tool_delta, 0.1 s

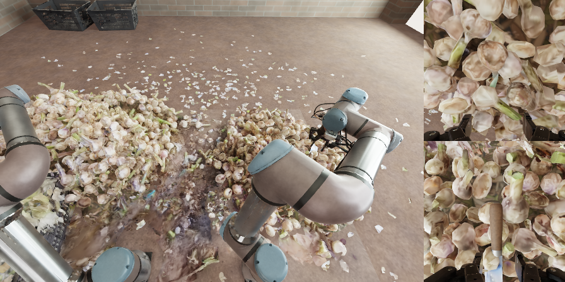R 533 727 554, 0 100 -1, -83 0 56, 45. L -975 616 692, -20 81 55, -74 24 -63, 68. Camera 964, 1 78 63, 100 -1 0

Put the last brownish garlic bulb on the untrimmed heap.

R500500500500500500499 L487497477500500500499
